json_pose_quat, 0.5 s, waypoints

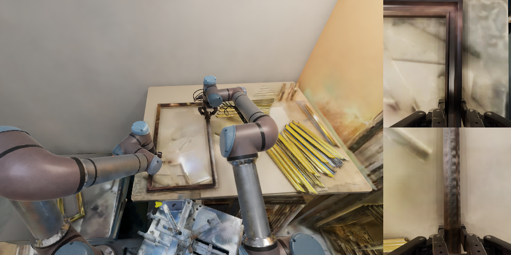R 826 -142 30, 1 0 -100, 1 100 0, 27. L 479 213 23, 0 0 -100, 0 100 0, 27. Camera -64 -16 940, 66 -1 -75, -3 -100 -2
{"right": {"position": [0.826, -0.142, 0.030], "rotation": [0.005, 0.007, 1.000, 0.001], "gripper": 0.027}, "left": {"position": [0.479, 0.213, 0.023], "rotation": [0.000, -0.002, 1.000, -0.001], "gripper": 0.027}}

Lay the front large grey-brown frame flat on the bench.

{"right": {"position": [0.826, -0.142, 0.025], "rotation": [0.003, 0.007, 1.000, 0.001], "gripper": 0.000}, "left": {"position": [0.477, 0.214, 0.020], "rotation": [0.000, -0.001, 1.000, 0.000], "gripper": 0.000}}
